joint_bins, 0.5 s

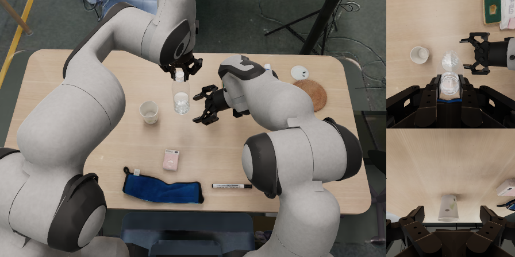R joints 8 27 2 -119 68 126 -1, 547 -9 102, -4 77 -64, -100 -5 0, 85. L joints 9 4 -31 -107 2 110 -64, 537 40 341, 0 0 -100, -6 -100 0, 25. Camera 13 -21 1142, 40 1 -92, 6 -100 1

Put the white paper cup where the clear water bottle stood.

111 121 116 122 113 109 119 255 108 149 120 143 141 129 97 0
